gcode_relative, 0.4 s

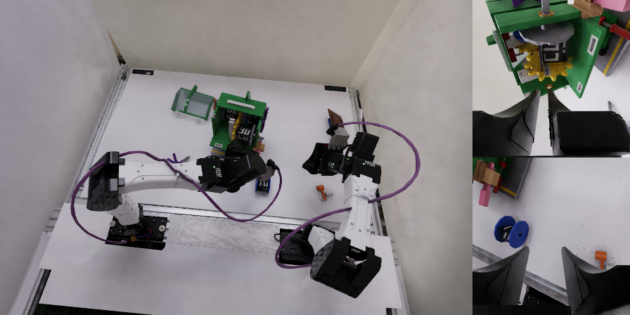R 239 -282 168, 59 44 -68, 26 -90 -36, 45. L 258 -21 221, 88 -19 -44, -43 8 -90, 14. Camera -161 -50 922, 47 3 -88, 10 -99 2

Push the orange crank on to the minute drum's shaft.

T1 G91 G1 X-14.8 Y-27.0 Z-35.5 A-4.8 B-3.4 C-0.7 S44.7
T2 G91 G1 X-3.8 Y-3.8 Z0.1 A-2.0 B-1.2 C-8.1 S17.2
